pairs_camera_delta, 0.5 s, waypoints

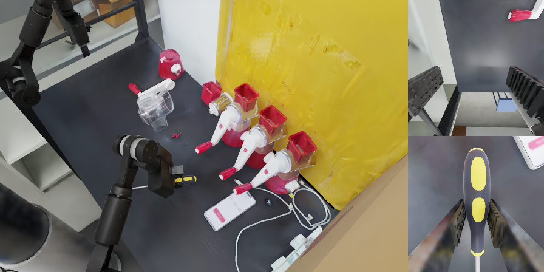R -88 148 966, 40 44 80, 12 84 -53, 26. L -450 -325 1077, -6 55 83, 64 67 -39, 80. Camera 947, 1 -53 -85

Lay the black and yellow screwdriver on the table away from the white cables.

R: position x=-32 y=+5 z=+3 rotation rx=+0.1 ry=+2.8 rz=+5.3 grip=-26 | L: position x=+0 y=+0 z=+0
